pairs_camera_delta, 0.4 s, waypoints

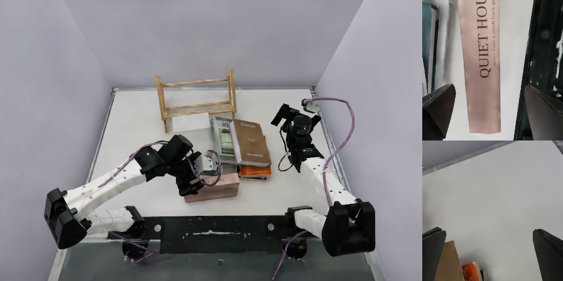R 317 -93 908, 23 -69 68, 94 33 2, 86. L -56 152 828, 63 39 67, 12 81 -58, 73. Camera 956, 0 -52 -85

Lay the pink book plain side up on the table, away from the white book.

R: position x=+0 y=+0 z=+0 | L: position x=+4 y=+14 z=+29 rotation rx=+0.8 ry=+0.3 rz=-1.3 grip=-1
